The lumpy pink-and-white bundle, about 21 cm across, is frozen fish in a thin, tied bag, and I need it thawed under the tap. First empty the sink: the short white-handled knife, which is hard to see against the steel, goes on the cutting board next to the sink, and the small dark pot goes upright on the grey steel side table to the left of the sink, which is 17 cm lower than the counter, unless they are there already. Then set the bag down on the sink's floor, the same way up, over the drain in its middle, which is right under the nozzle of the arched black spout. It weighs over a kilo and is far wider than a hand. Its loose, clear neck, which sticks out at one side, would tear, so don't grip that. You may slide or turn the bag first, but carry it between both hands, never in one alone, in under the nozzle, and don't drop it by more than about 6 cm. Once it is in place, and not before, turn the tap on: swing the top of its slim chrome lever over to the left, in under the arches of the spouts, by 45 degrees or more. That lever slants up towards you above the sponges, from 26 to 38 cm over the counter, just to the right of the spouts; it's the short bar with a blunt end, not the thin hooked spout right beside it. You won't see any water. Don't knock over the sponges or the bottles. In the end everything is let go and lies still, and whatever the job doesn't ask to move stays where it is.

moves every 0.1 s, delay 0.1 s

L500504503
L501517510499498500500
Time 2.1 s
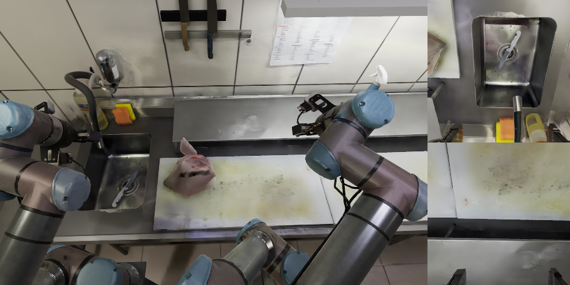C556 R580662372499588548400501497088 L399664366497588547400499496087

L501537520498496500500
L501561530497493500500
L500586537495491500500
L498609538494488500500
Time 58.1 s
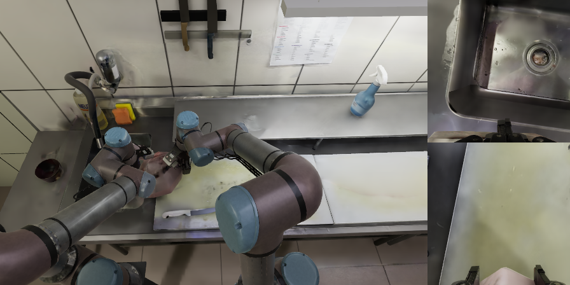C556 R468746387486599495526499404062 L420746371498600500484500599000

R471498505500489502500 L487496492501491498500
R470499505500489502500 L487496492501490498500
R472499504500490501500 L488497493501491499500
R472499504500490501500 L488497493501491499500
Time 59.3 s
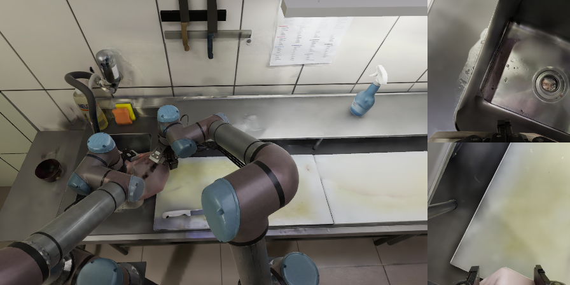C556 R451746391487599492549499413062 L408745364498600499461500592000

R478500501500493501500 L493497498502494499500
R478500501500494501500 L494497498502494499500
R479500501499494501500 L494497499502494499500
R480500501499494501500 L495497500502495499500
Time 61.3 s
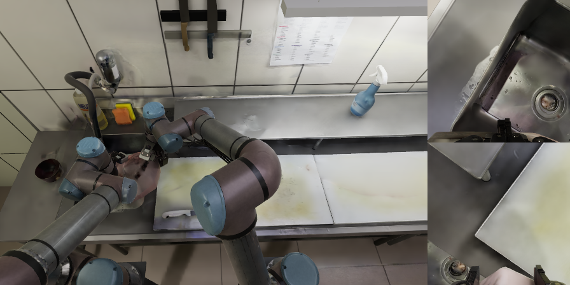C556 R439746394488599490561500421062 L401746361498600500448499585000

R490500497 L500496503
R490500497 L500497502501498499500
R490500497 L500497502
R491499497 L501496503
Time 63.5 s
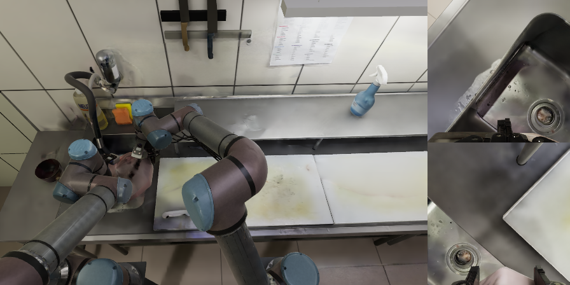C556 R428747397489599490571500430062 L395747359498600500437499578000

R471506501499492500500 L489503504503493499500
R471507501499492501500 L489503504503493499500
R472507501500492501500 L488504505502493499500
R472507501500493501500 L488504505502493499500
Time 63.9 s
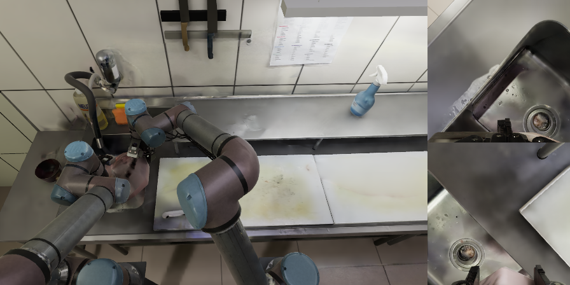C556 R422748399490599489575500434062 L392748359498600501432498574000

R472507501500493501500 L488504505502493499500
R472507500500493500500 L488504505502494499500
R473509501500493500500 L489506506502494499500
R474511501500494500500 L489508507502495499500
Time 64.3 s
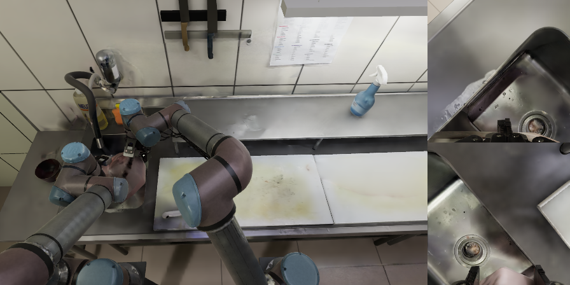C556 R417749400491599489579501438062 L388750359498600501428498570000

R475513502499494500500 L490509508502496499500
R476515502499495500500 L490511509502496499500
R477515502499495501500 L490511509502496499500
R477516502499495501500 L490512510502496499500
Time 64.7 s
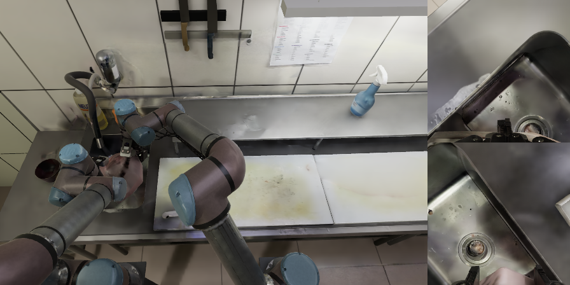C556 R412752402492599489581500442062 L385752360498600501425498567000

R477516502499495501500 L490512510502496499500
R477516502499495500500 L490512510502496499500
R479517502499496500500 L491513510502497499500
R481519501499497500500 L491515511502497499500
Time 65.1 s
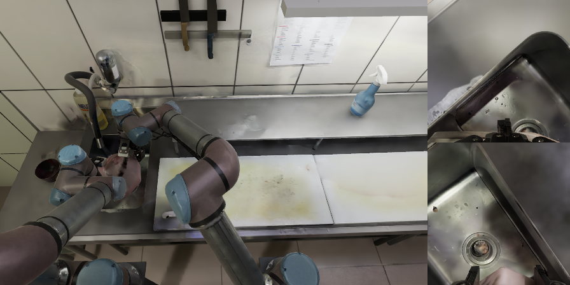C556 R408756404492599488583500445062 L382756361498600501423498564000

R483520501 L492516512502498498500
R484521501499498500500 L493517512502498498500
R484522501 L493518512
R485522502499497499500 L494518513
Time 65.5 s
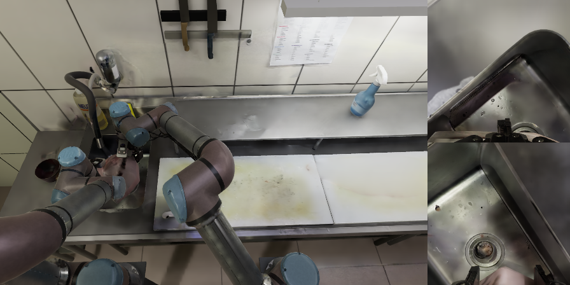C556 R405760406492599488584500446062 L380761362499600501422499562000

R485522502 L494518513
R485522502 L494517513502499498500
R486523502 L495518513
R488523501 L495518513
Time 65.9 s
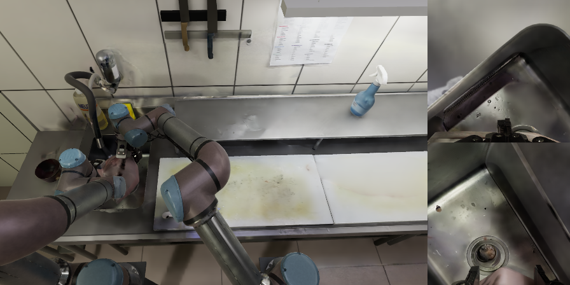C556 R402765408493599488585499447062 L378766363500600501421499561000

R489523501499498499500 L496519513502499498500
R490524501 L497519513502499498500
R490524501 L497520513502499498500
R491524500499499498500 L497520513502500497500
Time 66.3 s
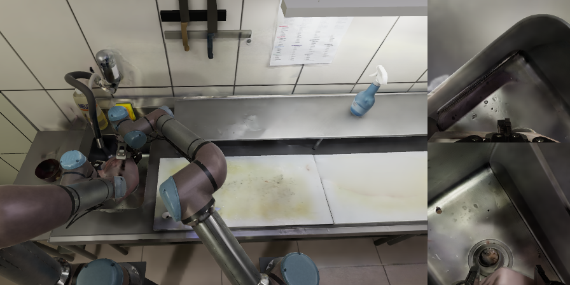C556 R401771410494599488585499448062 L377771365501600501421500561000

R491524500 L497520513502500497500
R491524500 L497520513502500497500
R492519498 L498515512
R492519498500499499500 L498515512
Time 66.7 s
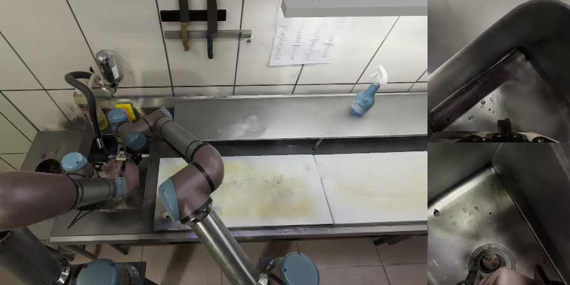C556 R399776411496599487586497448062 L376777366503600501420502560000

R493519498 L499515512502500498500
R493520498500499498500 L499517512503500498500
R493521499 L499519512503500497500
R493522499500499498500 L499520512503500497500
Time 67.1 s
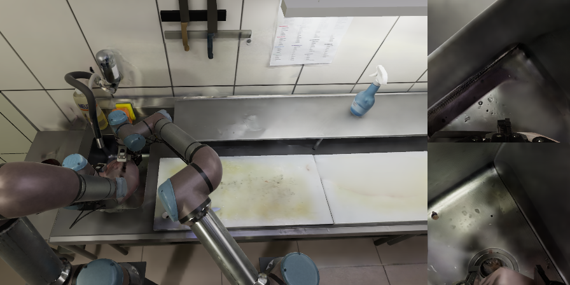C556 R399780412497599488586496449062 L375782367504600501420503560000

R493523498500499498500 L499520512503500497500
R493523498500499498500 L499520512503500497500
R493524498500499497500 L499521512502500497500
R494519497 L500515511502500498500
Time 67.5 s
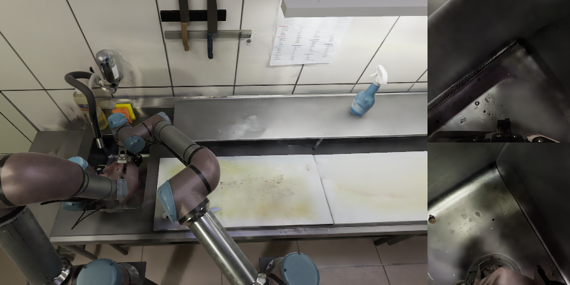C556 R398785414499599489586495449062 L375787369506600501420504560000

R494519497 L500515511502500498500
R494519497500499498500 L501516511503499498500
R494519497 L501517511503499497500
R494520497500498498500 L501518511503499497500
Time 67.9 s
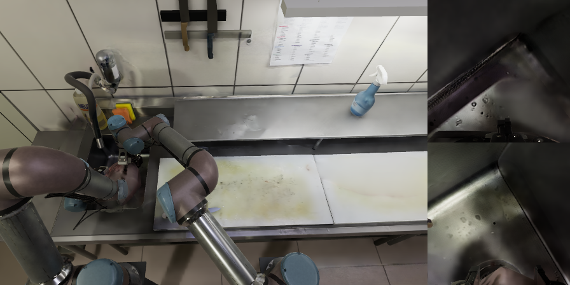C556 R398789415501599489586494449062 L375792370507600501420505560000

R495519497 L501517511503499497500
R495518496500498498500 L501516511503500497500
R495517496 L500514510503500497500
R495516495500499498500 L500512510503500498500
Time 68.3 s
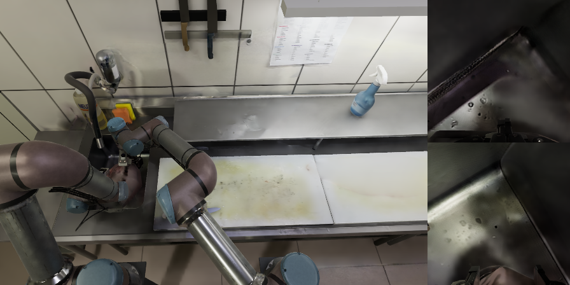C556 R398794415503599490586493450062 L375797370509600502420506559000

R495515495 L500511510503500498500
R495512495 L500508510503500498500
R495511495 L501507509503500498500
R495510495500499499500 L501506509503500498500
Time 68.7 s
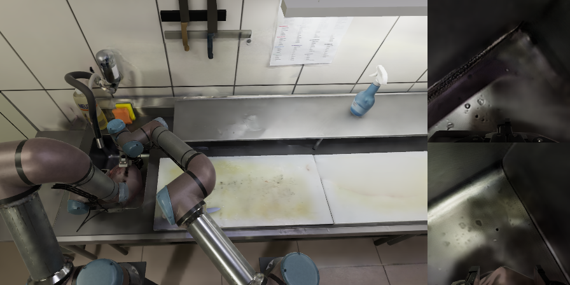C556 R397796416504599490586492450062 L374800371511599503420507559000

R495510495 L501506509503500498500
R495510495 L501505508503500498500
R496509494500499499500 L501505508503500499500
R496509494 L501504508503500499500
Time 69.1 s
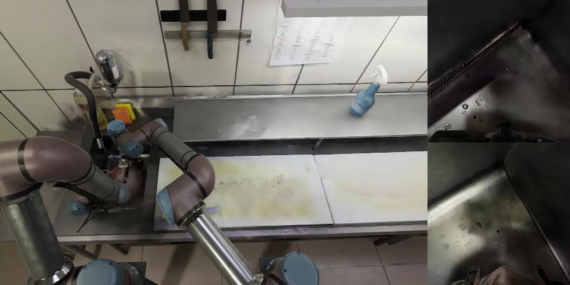C556 R397798416505599491586491450062 L374803371512599504420507559000

R496508494 L501503508
R496507494499499499500 L500503508
R496507494 L500502508
R496506494 L500502508
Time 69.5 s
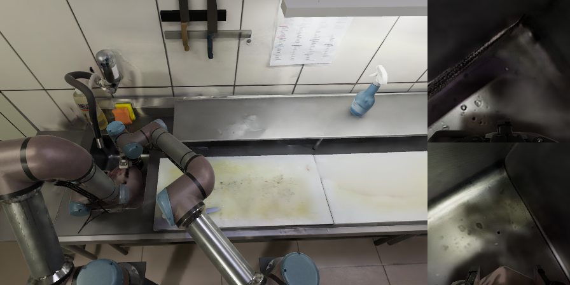C556 R397800416505599491586491450062 L375804371512599504419507559000

R496506494 L500501508502500498500
R496506494500499499500 L500501508
R496506494 L501501507
R496506494 L501501507
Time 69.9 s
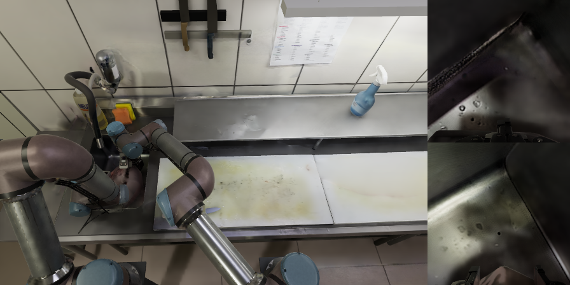C556 R397800417506599491586490450062 L374805372513599504419508559000

R496506494 L501501507
R496506495 L501501507
R496506495 L500501508
R496506495 L500501507503500499500
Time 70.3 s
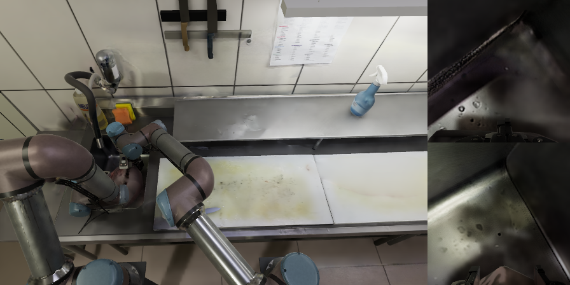C556 R397801417507599492586490451062 L374806372513599504419508559000

R496505495 L500501507503500499500
R496505494 L500500507
R496504494 L501499507
R497503494 L501498507
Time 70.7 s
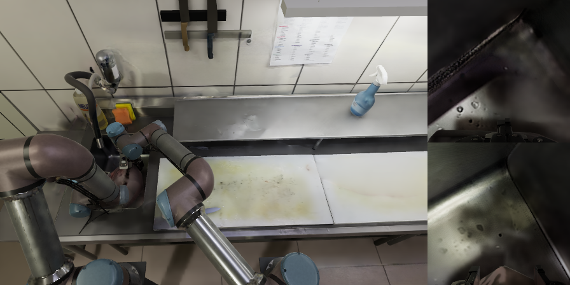C556 R397802417507599492586490451062 L374807372514599505419508559000

R496503494 L501497507
R496503494 L501497506
R496503494 L501497506
R496503494 L501497506
R497503494 L501497506
R497505494 L500499505
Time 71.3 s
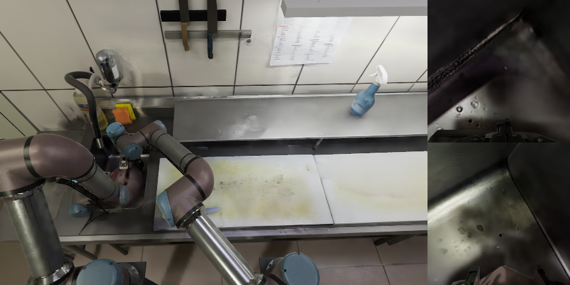C556 R397802417507599492586490451062 L374807372514599505419508559000

R498507495 L500501504
R499508497500500499500 L499502501501500500500
R501509499 L498503498
R501506501 L497500497
R502502502 L497498496
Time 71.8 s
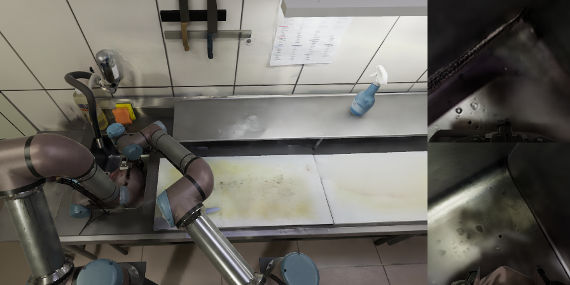C556 R397803417507599492586490451062 L374808372514599505419508559000

R501493503 L497492497
R501485503 L498487498
R501471505 L498477498
R501458507 L498470496
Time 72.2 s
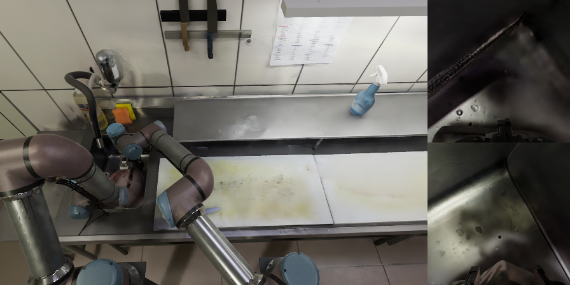C556 R398803417508599492586489451061 L374807371514599506419508559000

R500438510503500504500 L499458496500499501500
R500425512505499508500 L499449496
R500416513508498513460 L500442496
R499410514510498517460 L501438497499499501500
